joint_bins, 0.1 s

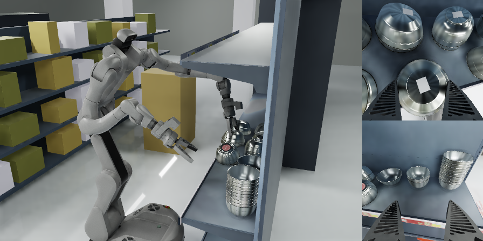R joints -74 -11 14 -151 11 -73 12, 503 -264 179, 80 11 -59, 14 -99 1, 119. L joints 10 61 40 -76 -63 67 -19, 588 375 61, 32 -27 -91, -21 -95 22, 119. Base. Camera 944 -1666 898, -32 88 -34, 94 34 0

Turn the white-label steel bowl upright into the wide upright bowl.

128 128 128 128 128 128 128 253 128 128 128 128 128 128 128 250 128 128 128
